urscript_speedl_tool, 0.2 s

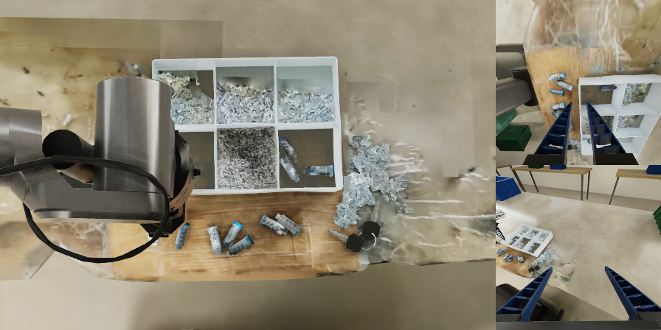R 412 654 44, -30 59 75, 93 0 37, 101. L -91 825 95, 0 100 0, 1 0 100, 27. Camera 893, 0 99 15, 100 0 0

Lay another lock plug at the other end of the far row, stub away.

speedl(in_tool([0.000, 0.000, 0.000, 0.00, 0.00, 0.00]), a=5) # right
rq_move(0) # right
speedl(in_tool([-0.006, -0.077, 0.014, 0.00, 0.00, 0.71]), a=5) # left
rq_move(185) # left
